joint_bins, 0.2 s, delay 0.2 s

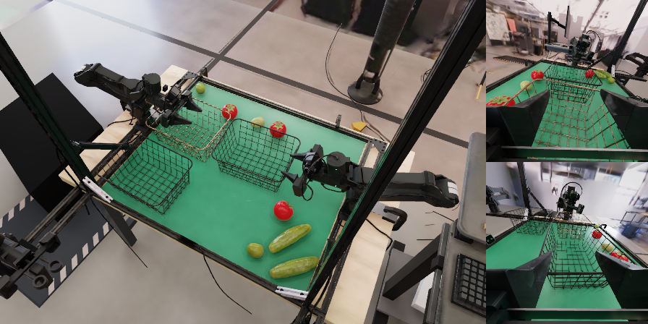R joints 15 22 5 1 18 -2, -15 -204 159, 6 97 -24, 99 -3 12, 69. L joints 6 19 3 5 3 -10, 20 203 168, 6 -98 -17, -98 -9 17, 80. Camera -688 -381 1093, 52 28 -81, 47 -88 0

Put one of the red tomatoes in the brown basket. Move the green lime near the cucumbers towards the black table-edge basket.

167 186 182 64 137 177 221 155 173 181 69 140 112 255
